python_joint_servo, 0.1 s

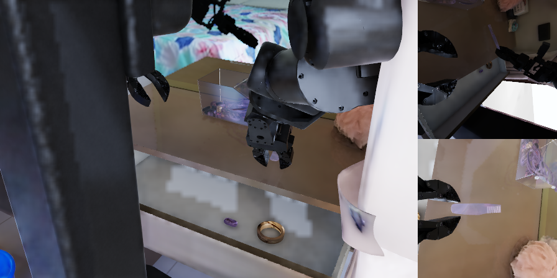R joints 49 -39 18 -132 -30 29 -28, 175 -184 150, 56 14 -82, 25 -97 1, 28. L joints 9 63 -35 -99 12 -25 -58, 169 160 222, -25 -81 -52, -96 29 0, 45. Camera -518 -497 604, 72 51 -47, 58 -82 0
right.servo_j([0.860, -0.681, 0.313, -2.310, -0.517, 0.504, -0.482])
right.gripper.move(0.028)
left.servo_j([0.153, 1.107, -0.609, -1.728, 0.213, -0.439, -1.015])
left.gripper.move(0.045)

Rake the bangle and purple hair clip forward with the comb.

right.servo_j([0.842, -0.673, 0.321, -2.292, -0.515, 0.501, -0.475])
right.gripper.move(0.000)
left.gripper.move(0.046)
